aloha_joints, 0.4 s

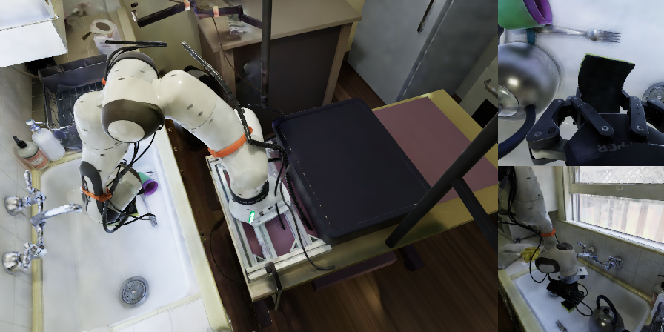R joints -11 33 -3 -138 32 177 -62, 455 -163 -28, 9 -1 -100, -28 96 -4, 56. Camera 169 523 1079, -19 -54 -82, -95 33 0
[-0.198, 0.572, -0.051, -2.402, 0.562, 3.081, -1.089, 0.70]

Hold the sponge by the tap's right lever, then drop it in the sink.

[-0.282, 0.779, 0.064, -2.310, 0.566, 3.235, -1.115, 0.20]
